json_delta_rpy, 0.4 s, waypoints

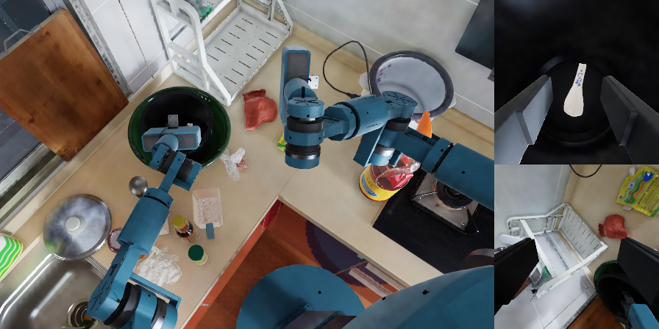R 566 -221 402, 58 -42 -70, -57 41 -72, 72. L 733 27 141, 55 -33 -77, -51 -86 0, 43. Camera 207 139 1074, 32 -22 -92, -56 -83 0

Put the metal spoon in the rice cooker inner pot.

{"right": {"position": {"x": 0.0, "y": 0.0, "z": -0.2}}, "left": {"position": {"x": -3.6, "y": 5.5, "z": 24.0}, "rotation": {"roll": 0.1, "pitch": -0.4, "yaw": 0.0}, "grip": 0.87}}
